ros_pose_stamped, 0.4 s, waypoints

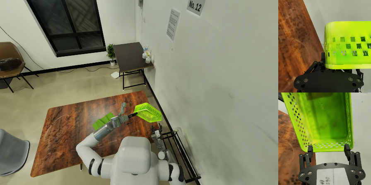R 394 -162 182, 97 23 10, 14 -82 55, 69. L 474 36 252, 67 -57 -49, -14 -73 67, 5. Camera -108 -13 1226, 66 3 -75, 7 -100 2
right_pose: {position: {x: 0.3937, y: -0.1616, z: 0.1821}, orientation: {x: 0.614, y: 0.266, z: 0.732, w: 0.130}}
right_gripper: {position: 0.0687}
left_pose: {position: {x: 0.4743, y: 0.0364, z: 0.2518}, orientation: {x: 0.859, y: 0.071, z: 0.358, w: 0.359}}
left_gripper: {position: 0.0053}

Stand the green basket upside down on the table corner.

right_pose: {position: {x: 0.3810, y: -0.2727, z: 0.1821}, orientation: {x: 0.696, y: 0.240, z: 0.671, w: 0.083}}
right_gripper: {position: 0.0698}
left_pose: {position: {x: 0.4643, y: 0.0358, z: 0.2268}, orientation: {x: 0.806, y: -0.062, z: 0.455, w: 0.373}}
left_gripper: {position: 0.0005}
